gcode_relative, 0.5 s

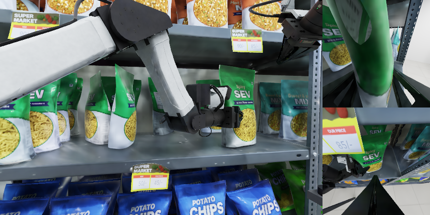R 204 -323 275, 84 -4 -55, -4 -100 0, 0. L 339 -267 113, 45 -89 2, -89 -45 1, 66. Camera -150 64 156, 99 -16 -3, -16 -99 0

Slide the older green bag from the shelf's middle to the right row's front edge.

T2 G91 G1 X-16.0 Y-15.7 Z-3.8 A0.3 B0.6 C-6.2 S60.5
